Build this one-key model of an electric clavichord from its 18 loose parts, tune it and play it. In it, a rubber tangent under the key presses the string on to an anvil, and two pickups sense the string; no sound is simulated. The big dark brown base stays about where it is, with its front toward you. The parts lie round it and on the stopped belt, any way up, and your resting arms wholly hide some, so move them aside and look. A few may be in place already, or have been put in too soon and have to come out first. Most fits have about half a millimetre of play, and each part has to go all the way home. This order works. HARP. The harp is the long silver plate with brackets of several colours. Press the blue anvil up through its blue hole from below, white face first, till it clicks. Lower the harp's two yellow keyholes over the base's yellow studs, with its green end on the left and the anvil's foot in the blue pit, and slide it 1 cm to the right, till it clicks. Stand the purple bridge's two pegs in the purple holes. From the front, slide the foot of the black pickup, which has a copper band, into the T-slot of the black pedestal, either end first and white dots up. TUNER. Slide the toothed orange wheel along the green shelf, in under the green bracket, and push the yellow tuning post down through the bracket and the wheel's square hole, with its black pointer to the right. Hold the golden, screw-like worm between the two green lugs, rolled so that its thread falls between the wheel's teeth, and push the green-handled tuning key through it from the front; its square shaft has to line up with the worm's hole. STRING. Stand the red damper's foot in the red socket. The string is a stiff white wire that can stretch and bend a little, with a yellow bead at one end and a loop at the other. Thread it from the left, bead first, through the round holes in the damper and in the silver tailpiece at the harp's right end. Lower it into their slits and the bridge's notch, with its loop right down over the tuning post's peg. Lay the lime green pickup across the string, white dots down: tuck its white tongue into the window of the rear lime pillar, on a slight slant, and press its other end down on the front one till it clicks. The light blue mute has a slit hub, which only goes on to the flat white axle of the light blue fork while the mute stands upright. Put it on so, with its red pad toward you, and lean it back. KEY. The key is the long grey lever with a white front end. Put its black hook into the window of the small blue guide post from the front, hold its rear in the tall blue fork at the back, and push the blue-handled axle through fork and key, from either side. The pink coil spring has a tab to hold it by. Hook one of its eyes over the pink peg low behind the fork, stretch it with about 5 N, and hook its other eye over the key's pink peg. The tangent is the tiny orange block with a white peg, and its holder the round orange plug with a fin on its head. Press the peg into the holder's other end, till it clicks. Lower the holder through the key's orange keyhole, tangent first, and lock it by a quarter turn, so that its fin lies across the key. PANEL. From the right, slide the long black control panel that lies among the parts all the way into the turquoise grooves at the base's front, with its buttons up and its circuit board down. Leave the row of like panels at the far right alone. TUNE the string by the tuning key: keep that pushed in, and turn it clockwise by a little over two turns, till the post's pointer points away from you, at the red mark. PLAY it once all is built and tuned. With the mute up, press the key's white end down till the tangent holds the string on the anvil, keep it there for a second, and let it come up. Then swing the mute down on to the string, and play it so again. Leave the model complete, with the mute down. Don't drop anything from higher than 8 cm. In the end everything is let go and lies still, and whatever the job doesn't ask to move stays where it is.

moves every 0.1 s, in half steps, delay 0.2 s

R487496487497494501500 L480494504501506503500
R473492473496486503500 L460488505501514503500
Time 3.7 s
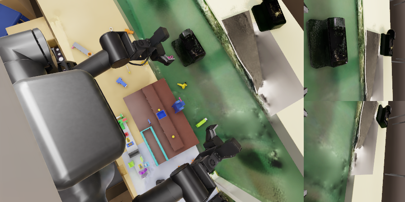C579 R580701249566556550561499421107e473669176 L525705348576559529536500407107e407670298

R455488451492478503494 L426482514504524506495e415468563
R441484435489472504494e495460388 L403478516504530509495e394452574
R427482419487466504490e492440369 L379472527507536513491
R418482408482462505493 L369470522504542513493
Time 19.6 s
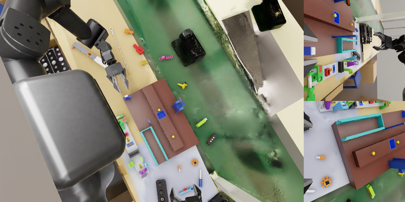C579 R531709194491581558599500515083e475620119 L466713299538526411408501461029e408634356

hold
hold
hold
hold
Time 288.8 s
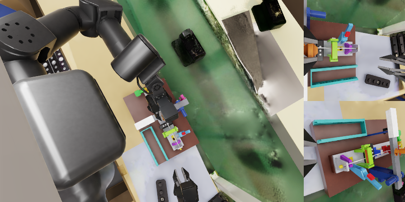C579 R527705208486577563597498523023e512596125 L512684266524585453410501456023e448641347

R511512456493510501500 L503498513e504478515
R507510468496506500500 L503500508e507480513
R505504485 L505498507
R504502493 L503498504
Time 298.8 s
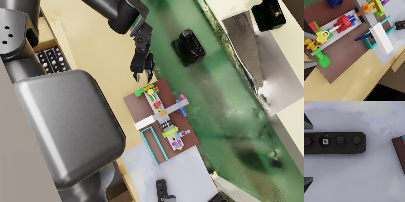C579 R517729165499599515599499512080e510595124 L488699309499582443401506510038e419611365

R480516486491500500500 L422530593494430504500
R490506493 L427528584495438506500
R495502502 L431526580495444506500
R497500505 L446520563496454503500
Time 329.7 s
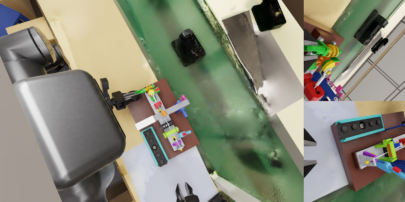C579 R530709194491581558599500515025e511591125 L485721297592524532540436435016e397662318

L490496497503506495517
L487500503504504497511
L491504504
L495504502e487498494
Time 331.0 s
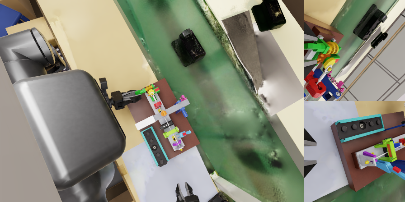C579 R530709194491581558599500515025e511591125 L484720297594520529535436431032e392661315

L495502497e441482439
L491504496e441480430
L490506502e443478422
L490506506e447476418
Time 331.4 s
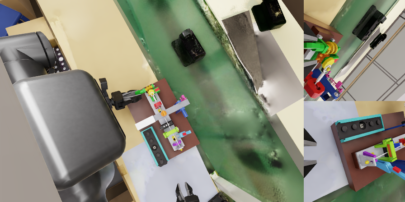C579 R530709194491581558599500515025e511591125 L485720296593520530536436432032e384659307

L489506508e452474409
L488506510e457472403
L486508511e467472401
L485508513e475472403
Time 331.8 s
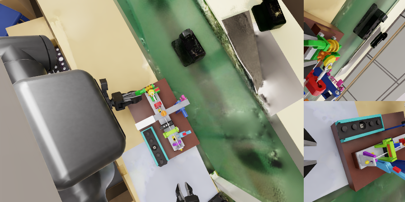C579 R530709194491581558599500515025e511591125 L485719295594520529535435432032e377657295

L487508509
L487508509
L494506504
L497502501
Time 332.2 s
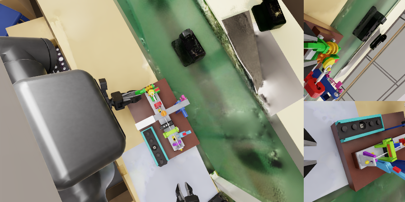C579 R530709194491581558599500515025e511591125 L484720297593521531536435433032e374654284

hold
hold
hold
hold
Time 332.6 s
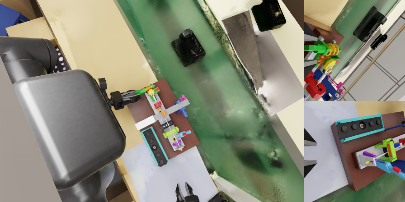C579 R530709194491581558599500515025e511591125 L483720297593521530536436432032e373653281

hold
hold
hold
L498502504500500500489
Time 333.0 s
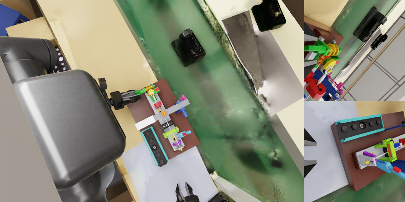C579 R530709194491581558599500515025e511591125 L483720297593521530536436432032e373653281

L496502507500498500489
L497502505536506513487
L498502504572516525493e503508539
L496504507584518528500e500506549
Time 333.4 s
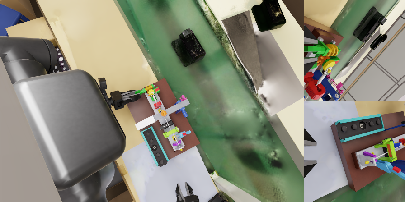C579 R530709194491581558599500515025e511591125 L483720297593521530537441428022e373653282

L502502505587522528500
L500502504585520527500
L498500508585520527500
L497500505584520528500
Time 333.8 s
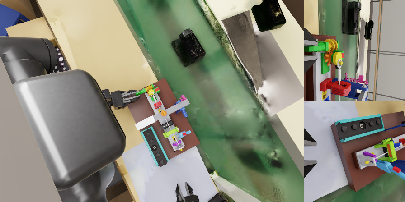C579 R530709194491581558599500515025e511591125 L483721297593521530531501405017e373653288

L497498505584518528500e483486521
L498496504585518527500e488488516
L501494498585520527500
L499496497584520528500
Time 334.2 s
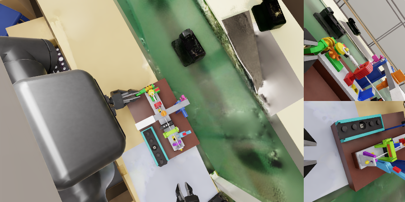C579 R530709194491581558599500515025e511591125 L483721298593522531510563423017e370651290

L500498496582520528500
L500498496582520528500
L502500496582518528500
L502502496547510514500
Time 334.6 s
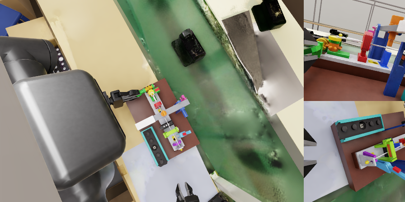C579 R530709194491581558599500515025e511591125 L483720298593522530485596478017e369650290

L500502496510502503500
hold
hold
hold
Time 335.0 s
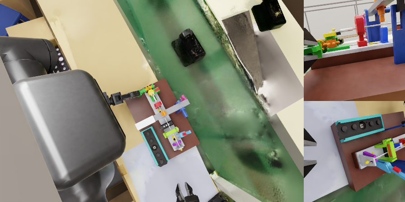C579 R530709194491581558599500515025e511591125 L483720298593522531475597507017e370651290

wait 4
L501502498458490486518
L501502498415482473518
L503492504404478468519
L500492509407478467510
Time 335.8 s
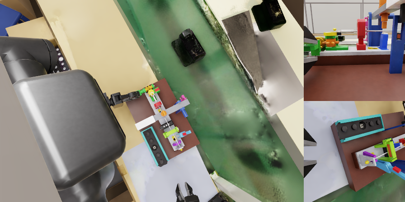C579 R530709194491581558599500515025e511591125 L483721297592522531482597483027e370651290

L499496506407478467505
L498502508406478469500
L501500507406478469500
L502500505407478467500
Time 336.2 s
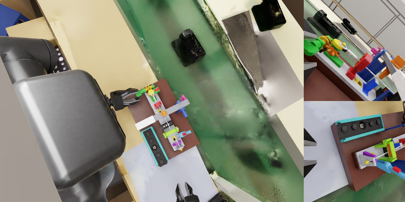C579 R530709194491581558599500515025e511591125 L483720297593522530511561422041e370651292

L503500504407476467500
L503502499404478468500
L502500496404478468500
L503498495405478466500
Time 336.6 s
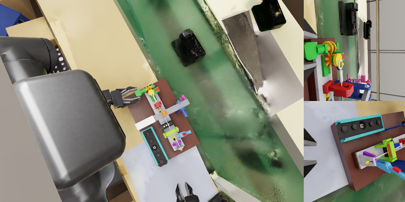C579 R530709194491581558599500515025e511591125 L483720298593522531533490406041e373654291

L504498493405478466500
L505494494405478466500e496498512
L505492494403478465482e488492519
L505490494402480464482
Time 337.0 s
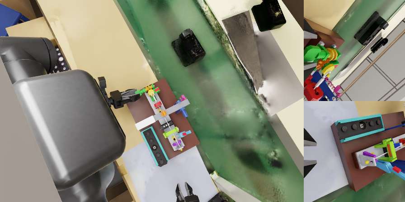C579 R530709194491581558599500515025e511591125 L483722298592522531537425444041e374655289

L504490497481496493481
L500490504563514518490
L497502501582520528495
L500504500582518528500
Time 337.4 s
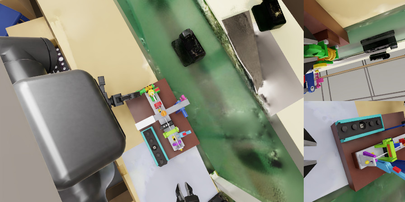C579 R530709194491581558599500515025e511591125 L483720297593521530530408473020e373654292

L500504504583518526500
L499504506582518528500
L500504509584518528500
L500502509587520528500
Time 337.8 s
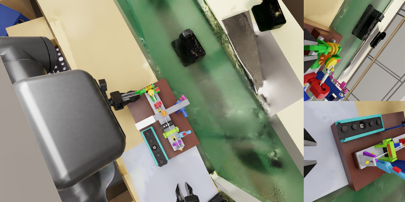C579 R530709194491581558599500515025e511591125 L483720296593521530537449422017e375656293

L500498509587520528500
L498496508587520528500
L499496506587520528500
L500496504587520528500
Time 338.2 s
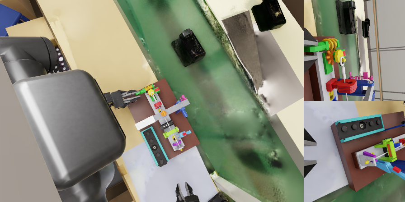C579 R530709194491581558599500515025e511591125 L483721297593522530527515405017e373654298

L501494503585520527500
L500494500584518528500
L498496499584518528500e496498487
L499498497584520528500
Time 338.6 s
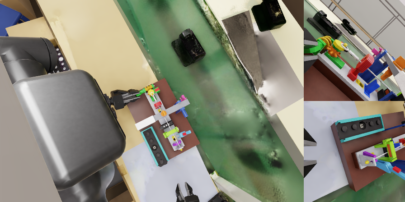C579 R530709194491581558599500515025e511591125 L483721298593522530504575434017e371651300

L499500497584518528500
L502498496585518527500
L502500496548512515500
L502502496509502504500
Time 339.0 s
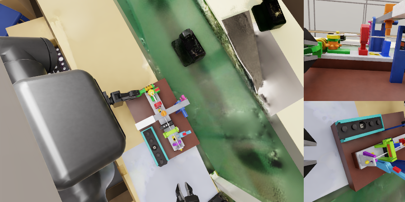C579 R530709194491581558599500515025e511591125 L483720298593522531479598494017e371652298

hold
hold
hold
L502500501458490486518
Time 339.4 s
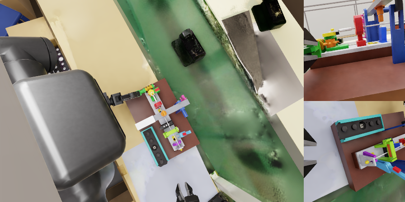C579 R530709194491581558599500515025e511591125 L483720297593522531475597507017e372653298

L500500500416480472518
L501492507405478466519
L498494508405478466510
L500496509407478467505
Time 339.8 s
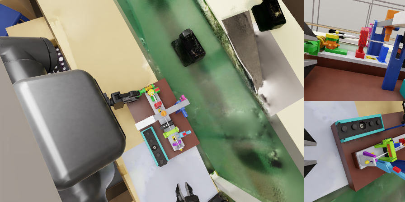C579 R530709194491581558599500515025e511591125 L483721296593523530489593465034e371652299

L498502508406478469500
L499500511406478469500
L499502506406476469500
L500502504406476469500
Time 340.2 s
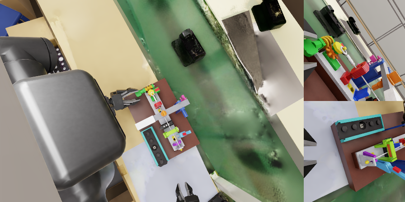C579 R530709194491581558599500515025e511591125 L483720297593522530518544412041e372652300

L501502498404478468500
L501500498405478466500
L500500496405478466500
L502500492406478469496
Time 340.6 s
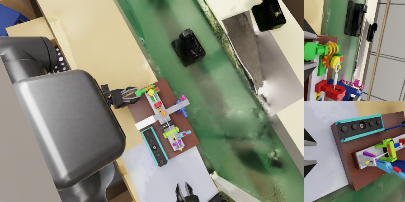C579 R530709194491581558599500515025e511591125 L483720298593522530536470411041e375655297

L504496493406478469500
L505492494403478465483
L503492495403478465485
L500492500481496493483
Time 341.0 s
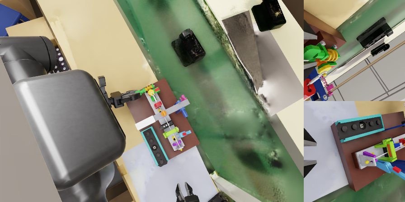C579 R530709194491581558599500515025e511591125 L483722298593522531533415460036e375656295

L500490504562514520490
L496504503582518528495
L497506501579518526500
L498506504579518526500
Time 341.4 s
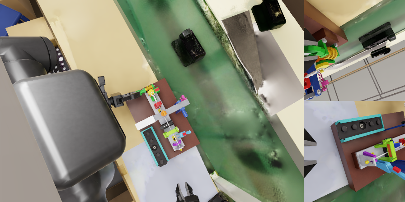C579 R530709194491581558599500515025e511591125 L483720297593521530533415458017e374655295

L499504506581516527500
L500504509585518527500
L500502509587520528500e492490534
L498500508589520528500
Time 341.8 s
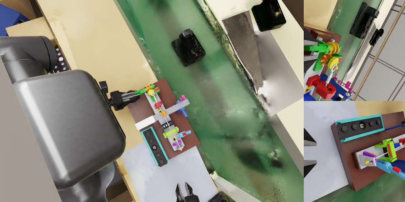C579 R530709194491581558599500515025e511591125 L483720297593522530537462415017e376656297

L499496506589520528500
L499496506589520528500
L500496504587520528500
L501496503587520528500
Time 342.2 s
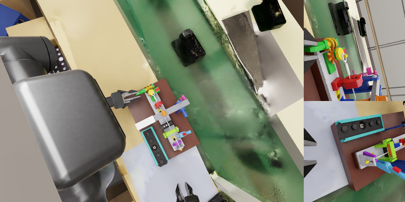C579 R530709194491581558599500515025e511591125 L483721297593522530523530408017e374653303

L500496500586520529500
L499496497586520529500
L499496497586520529500
L499498497586520529500
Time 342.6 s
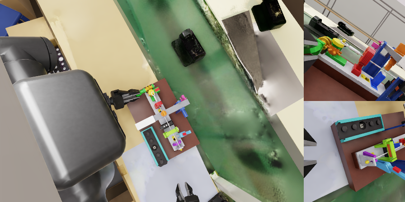C579 R530709194491581558599500515025e511591125 L483721298593522530498584446017e372652304

L502498496585520527500
L500502496548512515500
L502502496512502504500
hold
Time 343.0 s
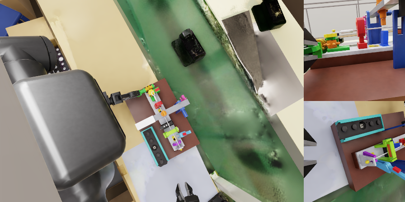C579 R530709194491581558599500515025e511591125 L483720298593522531476597504017e374653304

hold
hold
hold
L500500500458490486518
L500500500413480472518
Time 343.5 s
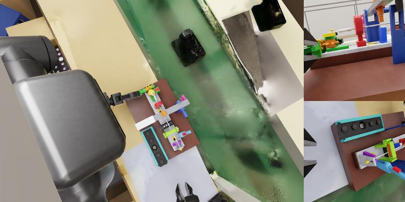C579 R530709194491581558599500515025e511591125 L483720297593522531475597507017e374654304

L502492505403478465519
L499494511405476466510
L497498510404476468506
L497498510404478468500
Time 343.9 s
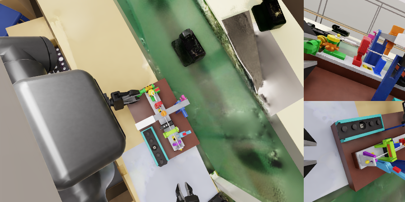C579 R530709194491581558599500515025e511591125 L484720296593522530497585447038e373652305

L497500510406478469500
L498502508406476469500
L500502504404476468500
L500502500402476467500
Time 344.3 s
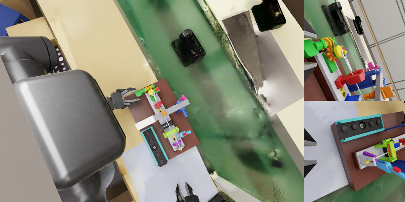C579 R530709194491581558599500515025e511591125 L483720297593522530524526406041e374653305

L501502498404476468500
L501500494407478467500
L502498492409478468495
L502496492409480468495
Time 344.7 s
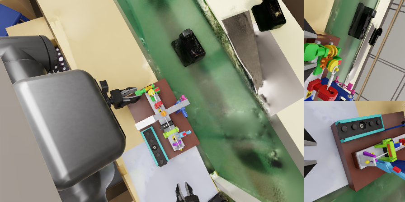C579 R530709194491581558599500515025e511591125 L483721299593522531537452421041e377656300

L504492493411480469482
L502492496443488480485
L501492498441486480490
L498498504490496497491
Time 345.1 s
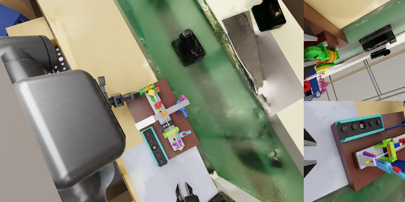C579 R530709194491581558599500515025e511591125 L483721297593521530530409471029e377656299

L498492504556512517493
L497504501575516524495
L500504500569516523500
L501504503567516522500
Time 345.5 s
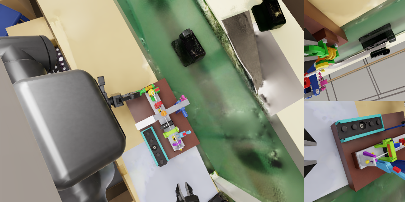C579 R530709194491581558599500515025e511591125 L483720297593521531532414462017e376656299

L500502504569516523500
L499504506572516525500
L498502508577518525500
L498502508579518526500
